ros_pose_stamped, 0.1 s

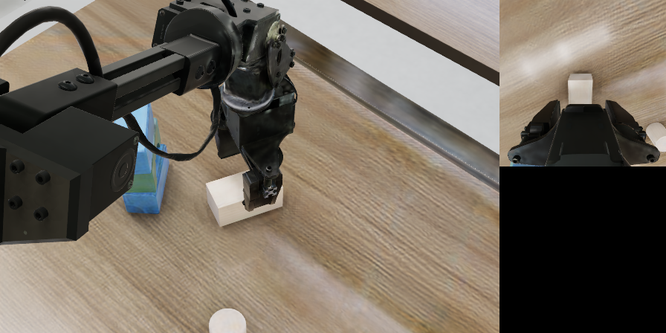R 347 110 55, -1 1 -100, -40 -92 -1, 51. Camera 42 -189 596, 45 43 -78, 69 -72 0
pose: {position: {x: 0.3471, y: 0.1099, z: 0.0554}, orientation: {x: -0.979, y: 0.204, z: 0.004, w: 0.003}}
gripper: {position: 0.0512}

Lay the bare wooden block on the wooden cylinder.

pose: {position: {x: 0.3476, y: 0.1120, z: 0.0490}, orientation: {x: -0.979, y: 0.205, z: 0.004, w: 0.004}}
gripper: {position: 0.0518}
